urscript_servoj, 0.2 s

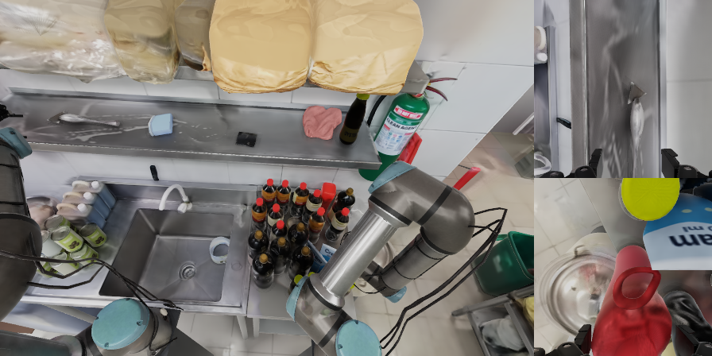R joints 50 -44 139 -206 -84 -15, 457 -481 583, 34 -15 -93, 40 92 0, 81. L joints 136 -91 98 -142 -126 120, 437 727 1186, 82 1 -58, 58 1 82, 59. Camera -95 -60 1669, 65 3 -76, 9 -100 3
servoj([0.8685, -0.7678, 2.4175, -3.5897, -1.4636, -0.2649]) # right
rq_move(21) # right
servoj([2.3802, -1.5883, 1.7101, -2.4760, -2.1906, 2.0969]) # left
rq_move(83) # left

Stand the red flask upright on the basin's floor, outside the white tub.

servoj([0.8717, -0.7646, 2.4158, -3.5916, -1.4685, -0.2564]) # right
rq_move(139) # right
rq_move(82) # left
